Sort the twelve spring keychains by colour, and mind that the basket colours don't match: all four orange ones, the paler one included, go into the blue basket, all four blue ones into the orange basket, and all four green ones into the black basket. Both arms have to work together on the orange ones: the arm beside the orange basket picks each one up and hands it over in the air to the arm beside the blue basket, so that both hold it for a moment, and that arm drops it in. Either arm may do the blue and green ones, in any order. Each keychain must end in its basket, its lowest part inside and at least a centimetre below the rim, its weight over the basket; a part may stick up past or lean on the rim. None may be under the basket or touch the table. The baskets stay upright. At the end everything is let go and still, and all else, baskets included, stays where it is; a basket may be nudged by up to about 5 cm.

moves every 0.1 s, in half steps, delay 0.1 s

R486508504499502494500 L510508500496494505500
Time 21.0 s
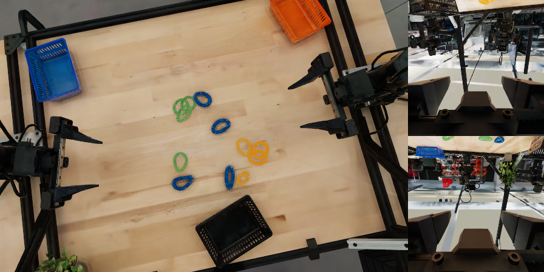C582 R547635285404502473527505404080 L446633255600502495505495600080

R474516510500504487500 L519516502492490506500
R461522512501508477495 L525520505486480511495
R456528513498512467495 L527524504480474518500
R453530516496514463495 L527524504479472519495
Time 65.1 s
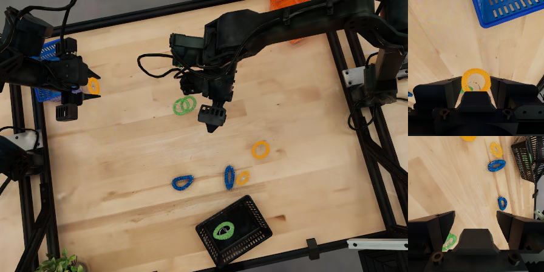C582 R507659281491584447485446417066 L429658305546588509500489599040

R546516478526474503500 L432500520498514534490
R546516478526474503500 L432500520498514534490
R545518480527474504500 L434504518499516533490
R545516480527472504500 L432506520499516533490
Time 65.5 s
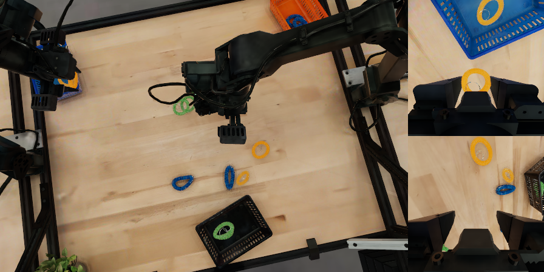C582 R516662277498592462503462408066 L416658309525597504514492599040

R548518479526474503500 L434508521498514534490
R546514478526474503500 L437508521499514533490
R548516479527472504500 L438510519498514532490
R543514479525474505500 L452506515499510520490
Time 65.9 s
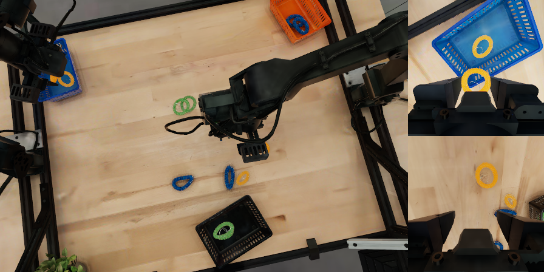C582 R525665272501598479523479405066 L403659313504600501526498597040

R541514482523476503500 L466504511500504513490
R529510487516484503500 L479504506
R522510492514486501500 L492502504
R519508492512488502500
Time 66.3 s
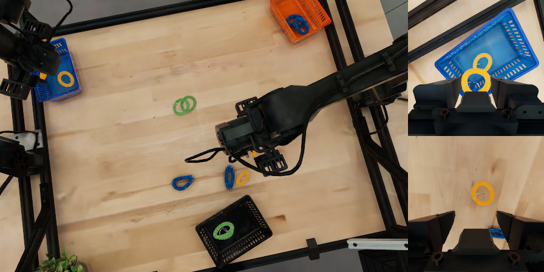C582 R532667269501600491535491407066 L398660315498600501527499596040

R518508491512488502500
R515506494510490500500
R508502496506494502500
R507504498
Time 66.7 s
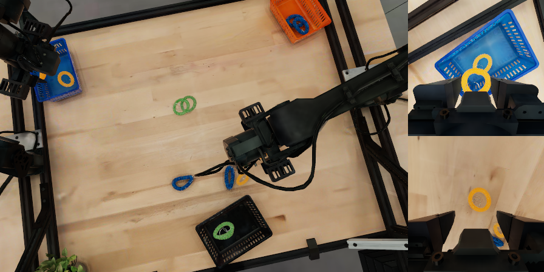C582 R535668268501600498542498409066 L398660315498600501527499596040

R507504498503498500500
R508506496
R507504495503498500500
R508506496503498500500
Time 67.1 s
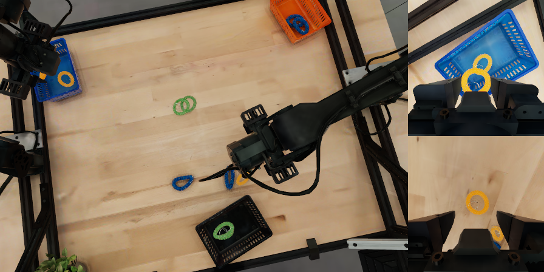C582 R536669267500600499544499410066 L398660315498600501527499596040

R507506498
R503504500
hold
hold
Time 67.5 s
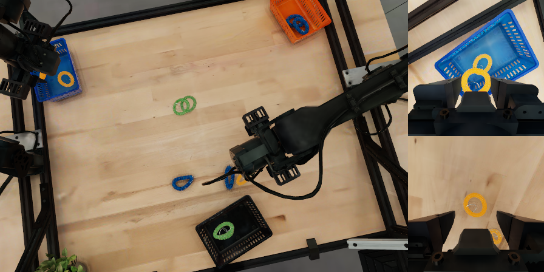C582 R537670267501600500545500411066 L398660315498600501527499596040

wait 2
R500516500
R500536500
R499538502 L499514502
R499532502 L500528500
R499520502 L498542499
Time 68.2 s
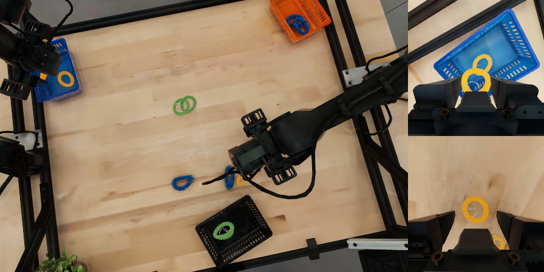C582 R537676267500600500545500410066 L398662315498600501527499596040

R501512498 L500548500
R501504498502498501460 L502540501
R500504500502498501460 L500532500
R500502500502500501460 L500518500500502500514
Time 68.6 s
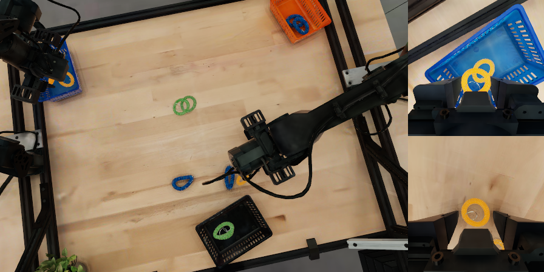C582 R537678267500600501545501411044 L398670315498600501527499596040

R502502501500500500460 L500512500500502500514
R502490501500500500460 L500502500500500500513
R502478501500500500460 L500496500
R500458500 L500476500
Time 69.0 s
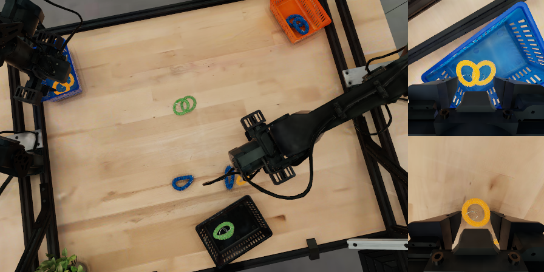C582 R537676267500600501545501411044 L398671315498600501528499596053

R500444500 L500460500
R502436501 L498442499
R503434500 L500436497
R500458500 L498458499
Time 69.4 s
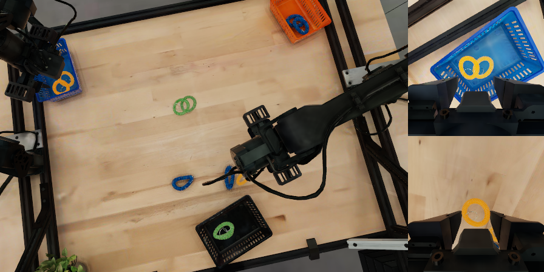C582 R537664267500600501545501411044 L398661315498600501528499596053

R500484500 L500486500
hold
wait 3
R482498503503496503490
R462494508506492508490
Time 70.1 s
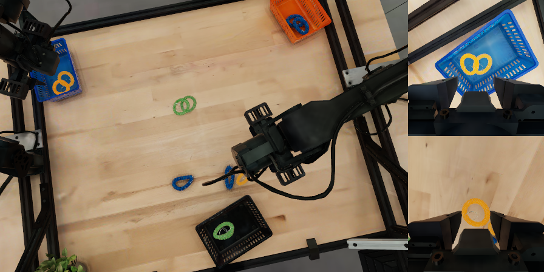C582 R536662267499600501545501411044 L398659315498600501528499596053

R443492510512484517490 L516500490498500493500
R434490511516478521490 L535500479497500487500
R431488511518476522490 L550498471496498479505
R431488511518476522490 L557500464494496472505
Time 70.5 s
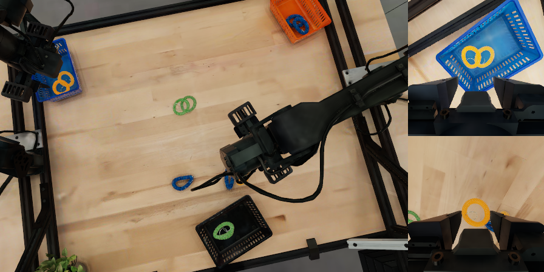C582 R524661269486599510556516419044 L403659311506600500527499596055

R431490511518476522490 L560500461494496469506
R430490513517476524490 L562498462494496469500
R430490513517474524490 L560498464494496469505
R431490511518474522490 L560498464494496469500
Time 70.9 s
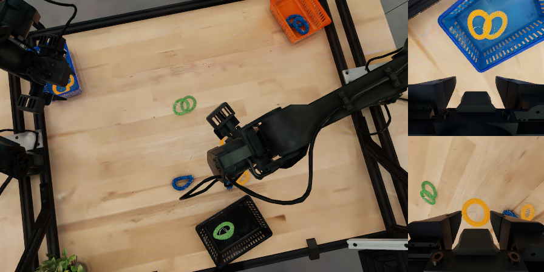C582 R510659272468593516566534433044 L416659304527596496523497597062

R431488511518476522490 L562498462494498469506
R430488510518476522490 L562498462494498469500
R430488513518476522490 L560496464494496467505
R430486510517476524490 L559498463492496468500
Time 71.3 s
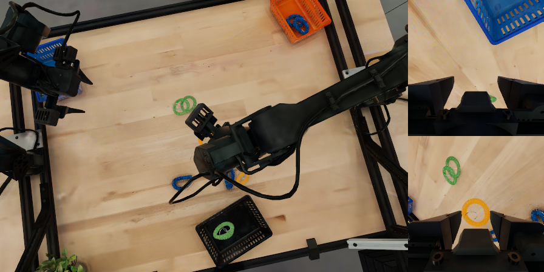C582 R496657274452585520570551450044 L428659296547588494520496598068

R431488511517476524490 L559496463494496469505
R431488511518476522490 L560496464494496469500
R433488513518476522490 L560496464492496468500
R431486511518476522490 L560496464492496468500
